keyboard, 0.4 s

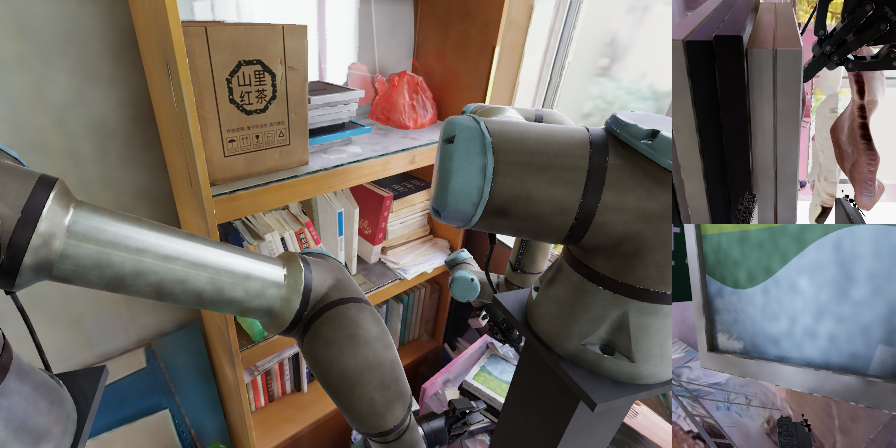R 517 827 741, 56 69 -46, -45 71 54, 2. L 349 852 576, 93 0 36, -1 -100 3, 42. Camera 967, 0 49 87, 100 0 0

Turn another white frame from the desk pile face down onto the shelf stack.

R> f11 s19 x1 L> d7 w7
